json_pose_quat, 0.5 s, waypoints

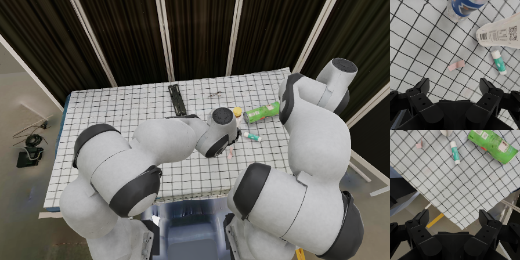R 337 -478 302, 0 1 -100, 74 -67 -1, 85. L 342 -203 144, 12 -17 -98, 53 -82 21, 85. Camera -109 -39 1114, 49 -2 -87, -7 -100 -2
{"right": {"position": [0.337, -0.478, 0.302], "rotation": [0.003, -0.914, -0.407, 0.000], "gripper": 0.085}, "left": {"position": [0.342, -0.203, 0.144], "rotation": [0.100, 0.954, 0.282, 0.031], "gripper": 0.085}}

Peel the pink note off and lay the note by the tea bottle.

{"done": true}
